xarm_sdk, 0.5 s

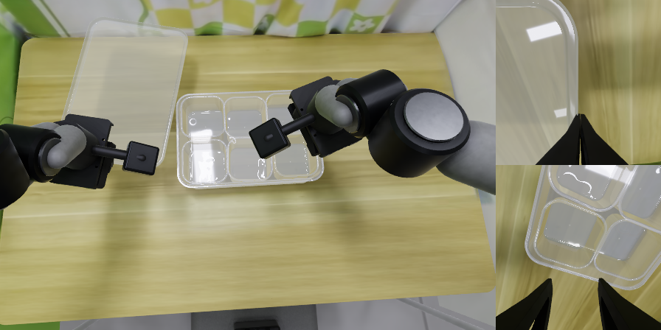R 399 -62 152, 0 1 -100, 93 37 0, 38. L 371 282 112, 0 0 -100, -98 19 0, 0. Camera 254 71 623, 20 -6 -98, -5 -100 5
right.set_servo_cartesian([398.6, -62.4, 152.0, 179.8, -0.8, 111.8])
right.set_gripper_position(361)
left.set_servo_cartesian([371.3, 282.0, 112.0, -179.9, -0.2, -100.8])
left.set_gripper_position(3)

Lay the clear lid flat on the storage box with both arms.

right.set_servo_cartesian([412.2, -74.2, 151.0, 179.6, -0.5, 128.4])
right.set_gripper_position(310)
left.set_servo_cartesian([371.0, 257.9, 117.5, -179.8, -0.1, -117.6])
left.set_gripper_position(0)
